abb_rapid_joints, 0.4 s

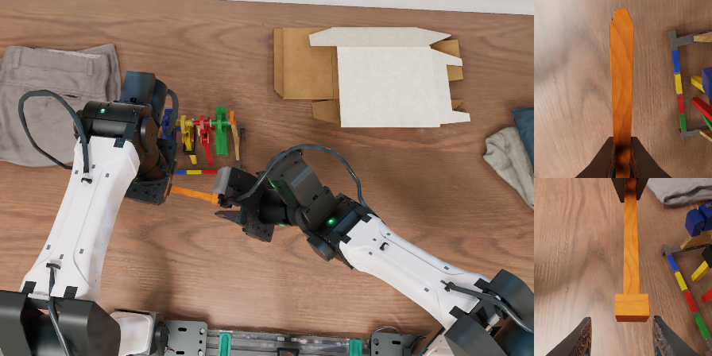R joints 49 94 52 3 -28 -18, 232 124 155, 12 82 -56, 99 -16 -3, 36. L joints -4 87 74 -77 0 -83, 256 236 171, -1 1 -100, 99 -17 -1, 8. Camera 48 39 921, 29 2 -96, 6 -100 0
T_ROB_R: MoveAbsJ [48.6,93.9,52.1,3.3,-28.3,-18.2], vmax, fine, tool0;
T_ROB_R: g_MoveTo 36.3;
T_ROB_L: MoveAbsJ [-3.9,87.4,74.2,-77.5,0.1,-83.4], vmax, fine, tool0;
T_ROB_L: g_MoveTo 8.4;

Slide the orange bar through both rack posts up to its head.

T_ROB_R: MoveAbsJ [48.7,94.3,54.4,3.0,-27.9,-17.8], vmax, fine, tool0;
T_ROB_R: g_MoveTo 36.1;
T_ROB_L: g_MoveTo 0.0;
